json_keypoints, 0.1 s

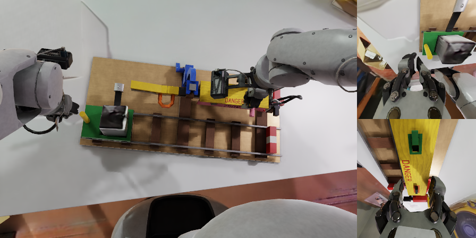R 404 -102 122, 1 1 -100, 100 -10 1, 67. L 345 369 150, 7 -1 -100, -11 -99 1, 0. Camera 155 195 868, 23 -14 -96, -3 -99 14
{"right": {"points": [402.4, -103.8, 242.2, 360.3, -97.8, 121.8, 447.2, -106.3, 122.7]}, "left": {"points": [336.1, 370.9, 269.5, 343.7, 359.3, 149.9, 345.8, 379.1, 149.7]}}

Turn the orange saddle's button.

{"right": {"points": [402.0, -101.1, 243.1, 359.7, -93.9, 122.8, 447.2, -102.3, 123.6]}, "left": {"points": [335.9, 370.9, 269.3, 343.5, 359.3, 149.7, 345.7, 379.2, 149.6]}}
